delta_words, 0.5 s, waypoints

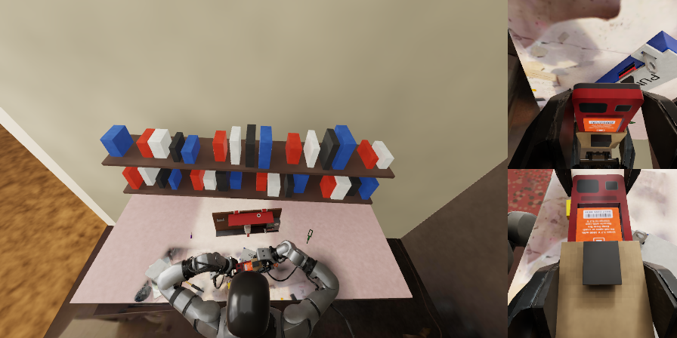R 39 924 292, -74 65 -17, -21 2 98, 54. L -44 927 274, 50 86 11, -23 1 97, 47. Camera 1021, 2 72 70, 100 -3 0

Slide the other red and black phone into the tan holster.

R left 27 down 4 near 7 tipaway 0 close 12 L down 1 near 1 tipaway 0 close 12
